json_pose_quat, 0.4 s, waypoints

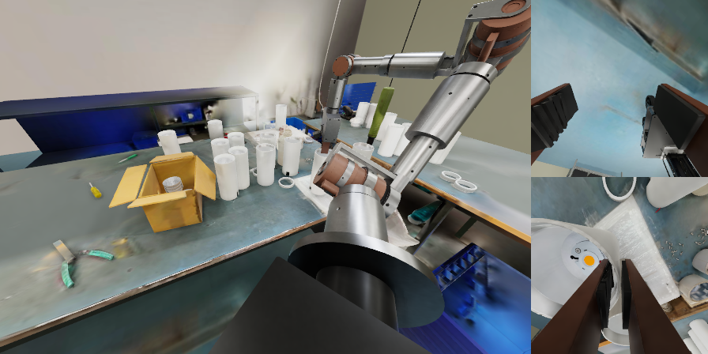R 303 -730 193, 0 -1 -100, 42 -91 1, 8. L 579 454 -47, 2 1 -100, 0 -100 -1, 72. Base. Head -54 34. Camera 116 -59 514, 48 -67 -57, -82 -58 0
{"right": {"position": [0.303, -0.730, 0.193], "rotation": [0.003, 0.977, 0.213, -0.001], "gripper": 0.008}, "left": {"position": [0.579, 0.454, -0.047], "rotation": [0.005, -1.000, 0.001, -0.009], "gripper": 0.072}, "base": [0.000, 0.000, 0.000], "head": [-0.951, 0.600]}

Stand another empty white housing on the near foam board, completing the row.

{"right": {"position": [0.303, -0.731, 0.188], "rotation": [0.004, 0.977, 0.213, -0.002], "gripper": 0.000}, "left": {"rotation": [0.005, -1.000, 0.001, -0.010]}, "head": [-0.949, 0.600]}
